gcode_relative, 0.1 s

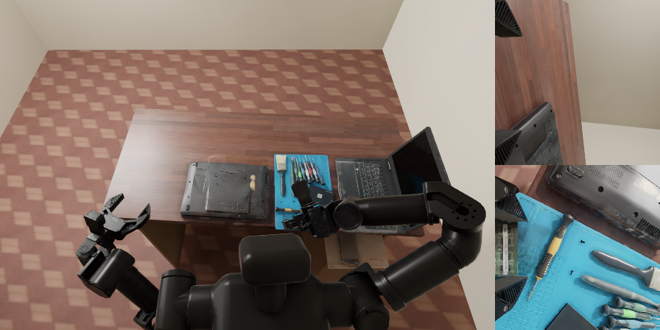R 325 -126 26, 36 14 -92, 36 -93 0, 66. L 378 438 122, 90 -36 -25, -38 -93 -1, 103. Camera -91 44 1098, 52 0 -85, -1 -100 -1

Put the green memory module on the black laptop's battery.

T1 G91 G1 X-0.7 Y-0.4 Z-1.8 A0.0 B0.2 C0.0 S26.3
